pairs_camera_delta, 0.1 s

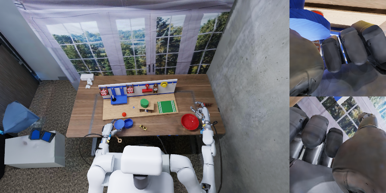R 391 73 1244, -62 -41 67, -75 57 -33, 43, tips -59 -132 244, -56 -184 245, -21 -128 155, -1 -126 152, 16 -134 143. L -231 257 1384, 48 6 88, -52 -78 34, 77, tips -83 130 217, -84 222 215, -33 154 119, -11 157 116, 4 170 108. Camera 1381, 0 -55 -83

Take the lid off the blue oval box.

R: position x=+0 y=+0 z=+0 grip=+1 thumb thumb_x=+0 thumb_y=-1 thumb_z=+0 index index_x=+0 index_y=+1 index_z=+0 ring ring_x=+0 ring_y=+0 ring_z=+0 | L: position x=-23 y=+10 z=-1 rotation rx=+0.6 ry=+0.9 rz=-2.2 grip=-42 thumb thumb_x=+0 thumb_y=+0 thumb_z=+0 middle middle_x=+0 middle_y=+0 middle_z=+0
